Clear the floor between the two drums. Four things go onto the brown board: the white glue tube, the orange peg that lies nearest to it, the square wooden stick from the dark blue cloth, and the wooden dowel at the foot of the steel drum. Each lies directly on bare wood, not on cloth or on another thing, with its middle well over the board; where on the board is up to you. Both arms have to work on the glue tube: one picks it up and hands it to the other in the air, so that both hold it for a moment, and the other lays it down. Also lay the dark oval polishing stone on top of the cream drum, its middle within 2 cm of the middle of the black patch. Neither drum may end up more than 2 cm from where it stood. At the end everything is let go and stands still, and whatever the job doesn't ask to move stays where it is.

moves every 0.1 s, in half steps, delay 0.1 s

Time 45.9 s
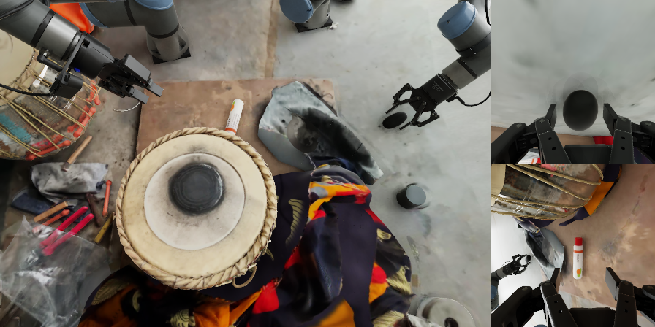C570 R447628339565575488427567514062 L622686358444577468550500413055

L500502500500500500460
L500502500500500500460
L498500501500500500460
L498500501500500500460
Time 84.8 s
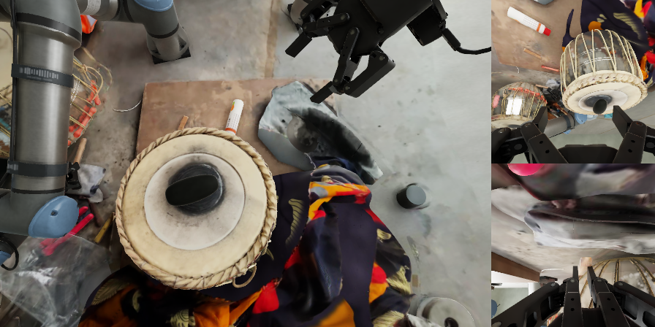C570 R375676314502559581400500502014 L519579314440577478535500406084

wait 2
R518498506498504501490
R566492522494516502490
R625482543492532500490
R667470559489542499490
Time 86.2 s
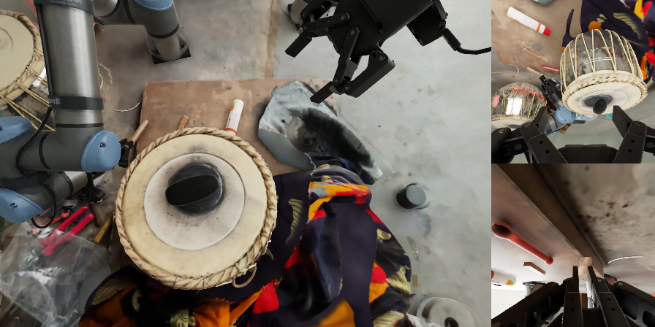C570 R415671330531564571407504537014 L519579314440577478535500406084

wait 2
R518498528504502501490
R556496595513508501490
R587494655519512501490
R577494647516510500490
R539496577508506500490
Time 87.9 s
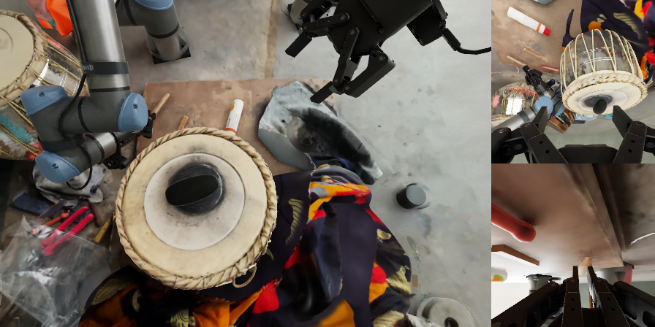C570 R428672354535557574410500543014 L519579314440577478535500406084

R501514502
R501514502
R501514502502500499518
R500510500502498499518
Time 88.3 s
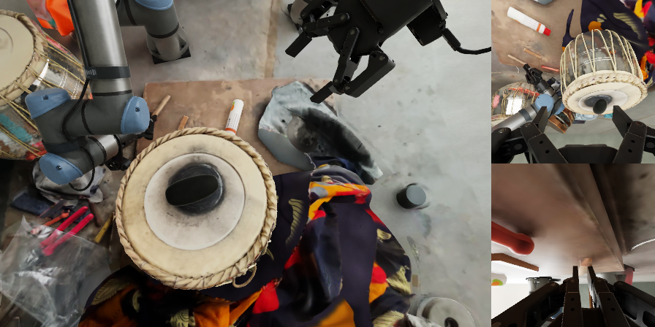C570 R428675354536557574410500543014 L519579314440577478535500406084

R500504500502498499518
R500502500500500500510
R500498500500500500516
R500494500500500500516
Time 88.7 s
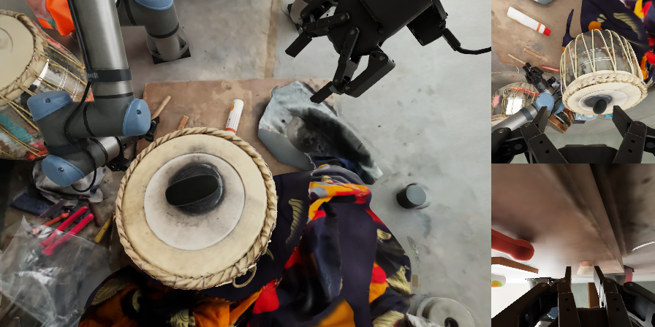C570 R428676354535556575410500543032 L519579314440577478535500406084

R500484500500500500516
R500478500
R499474498
R499474498
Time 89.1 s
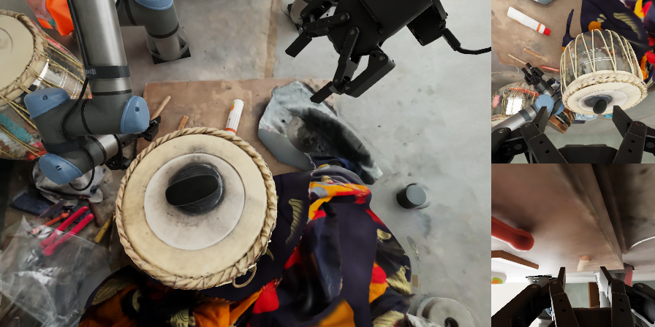C570 R428673355535556575410500543048 L519579314440577478535500406084

R499474498
R500474500
R499484498
R499492498
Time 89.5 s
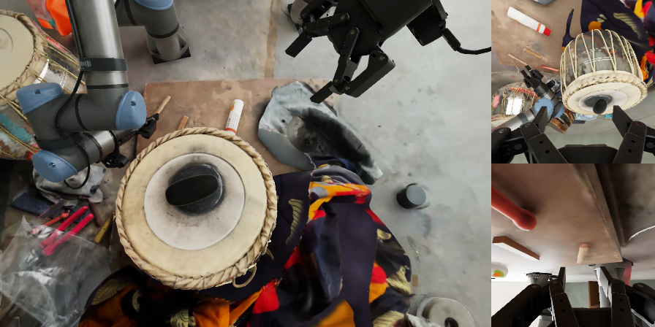C570 R428669355535556575410500543048 L519579314440577478535500406084

hold
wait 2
R502490499497498503500
R512468499488496509500
R524436498474494517500
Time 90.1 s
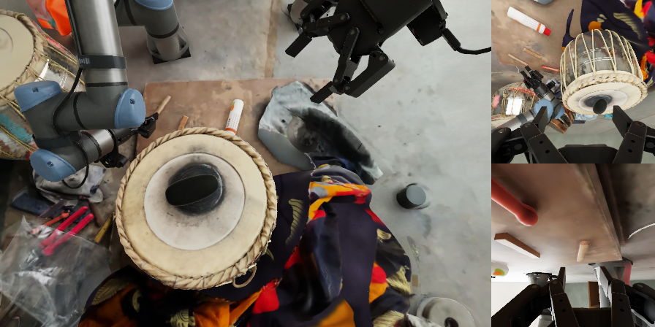C570 R428667354534557574409499542048 L519579314440577478535500406084

R535408499461496523500
R538394504453498525500
R540392510450500522500
R535400515453502517500
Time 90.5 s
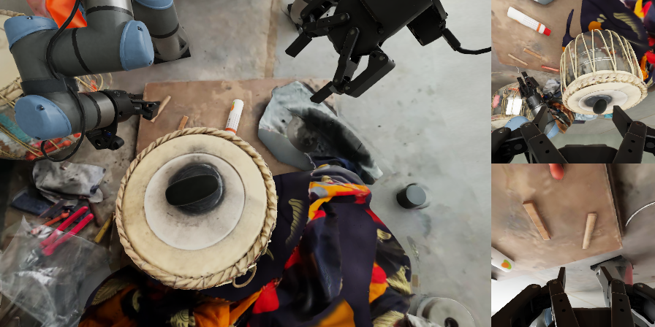C570 R434651354523578558409497541048 L519579314440577478535500406084

R529420515462504512500
R518448512475504507500
R508478506488500503500
R501496502
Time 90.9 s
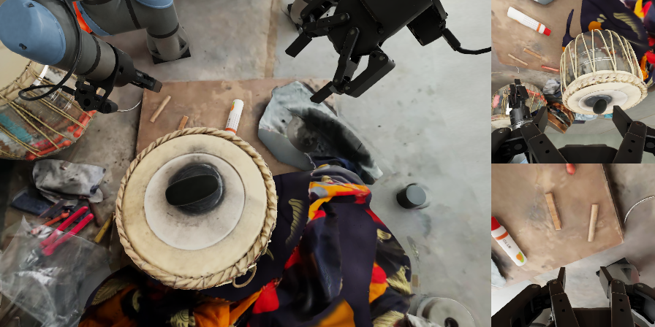C570 R439637357518590539410500543048 L519579314440577478535500406084

hold
hold
hold
hold
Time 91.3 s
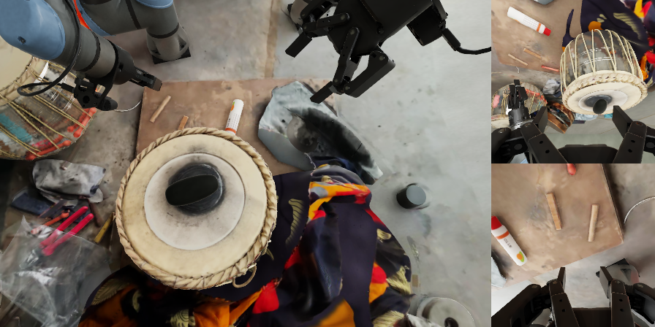C570 R439637357518591538410500543048 L519579314440577478535500406084

hold
hold
hold
hold
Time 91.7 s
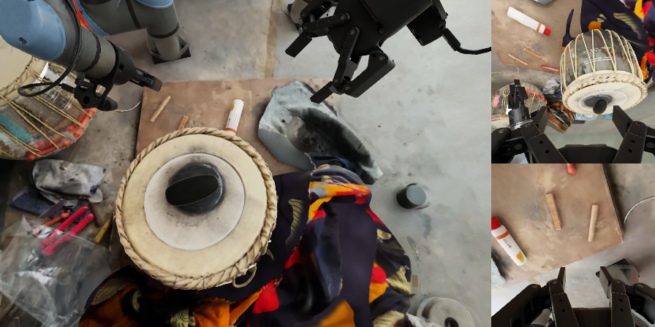C570 R439637357518591538410500543048 L519579314440577478535500406084

hold
hold
hold
hold
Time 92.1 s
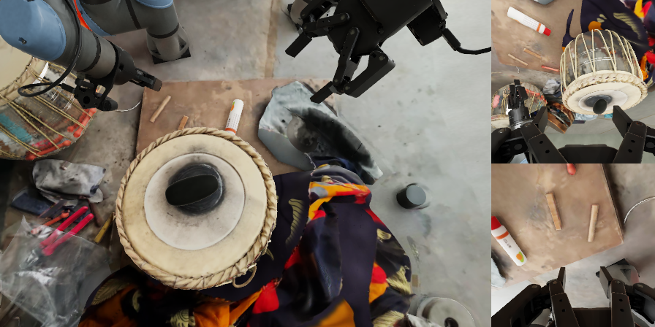C570 R439637357518591538409500543048 L519579314440577478535500406084

done
